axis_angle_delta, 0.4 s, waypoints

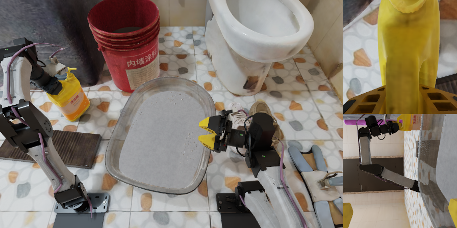R 173 -139 258, 25 97 -8, 3 -9 -100, 94. L 409 455 207, 28 4 -96, -45 -88 -17, 24. Camera -159 -40 856, 56 1 -83, 0 -100 -1

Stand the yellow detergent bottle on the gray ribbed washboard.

right position: 0.0 0.0 0.0; rotation: -0.21 0.98 0.02 0.1; gripper: 9.4
left gripper: 0.0
